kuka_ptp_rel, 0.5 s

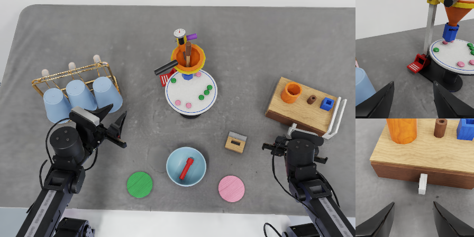R joints 10 56 22 -6 17 17, 291 -308 83, 75 -18 -64, -25 -97 -3, 42. L joints -6 56 29 11 23 4, 327 195 199, 83 -48 -28, -48 -87 5, 43. Camera -2 2 976, 37 3 -93, 2 -100 -2

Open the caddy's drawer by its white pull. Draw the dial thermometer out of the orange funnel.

R: PTP_REL {A1 -1.10, A2 11.61, A3 9.78, A4 -7.72, A5 1.37, A6 6.02}
R: GRIP(42.0)
L: PTP_REL {A1 -1.58, A2 14.29, A3 18.55, A4 -8.47, A5 10.47, A6 6.95}
L: GRIP(42.1)
